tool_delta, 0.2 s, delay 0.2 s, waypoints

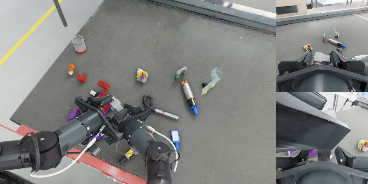R -66 609 261, -52 44 73, 79 -6 61, 55. L -64 515 245, 59 44 68, 75 2 -66, 42. Camera 760, 0 87 49, 100 0 0

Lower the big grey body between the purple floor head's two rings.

R504503509499500498501 L500500500500500500458
